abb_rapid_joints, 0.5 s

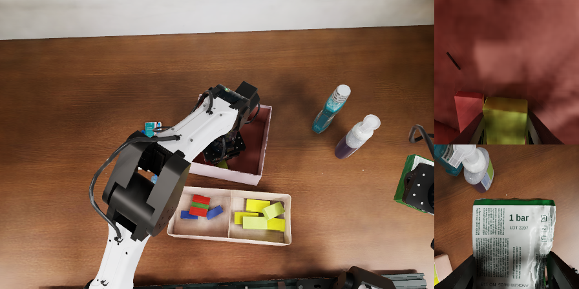R joints -22 54 71 -78 1 2, 184 -332 275, 42 -19 -89, -42 -91 0, 49. L joints -36 133 101 -65 -1 -53, 336 11 21, -9 8 -99, 29 -95 -11, 29. Camera 65 22 794, 37 -1 -93, -4 -100 -1
T_ROB_R: MoveAbsJ [-22.5,53.6,70.5,-77.6,1.4,2.4], vmax, fine, tool0;
T_ROB_R: g_MoveTo 48.6;
T_ROB_L: MoveAbsJ [-36.3,132.7,101.1,-65.1,-1.4,-53.1], vmax, fine, tool0;
T_ROB_L: g_MoveTo 28.7;

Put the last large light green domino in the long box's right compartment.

T_ROB_R: g_MoveTo 35.9;
T_ROB_L: MoveAbsJ [-38.7,132.7,111.8,-74.6,-2.9,-55.2], vmax, fine, tool0;
T_ROB_L: g_MoveTo 13.4;
